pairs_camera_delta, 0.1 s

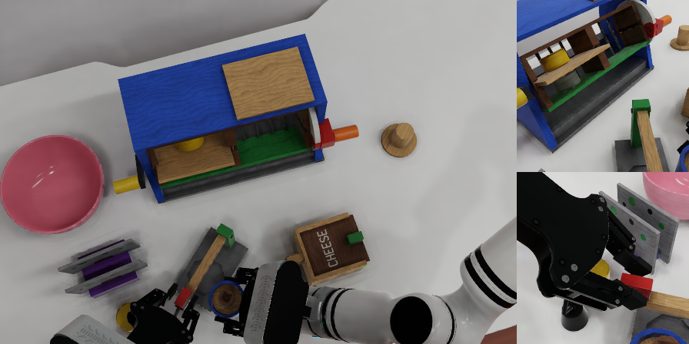R -39 176 861, -64 8 76, 22 -93 28, 50. L -103 169 834, 38 -45 81, 87 47 -14, 27. Camera 947, 0 -29 -96

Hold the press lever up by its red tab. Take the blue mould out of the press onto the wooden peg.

R: position x=+1 y=+1 z=+0 rotation rx=+0.0 ry=+0.0 rz=-0.2 grip=-12 | L: position x=+1 y=+2 z=+0 rotation rx=-0.2 ry=+0.0 rz=+0.1 grip=+1
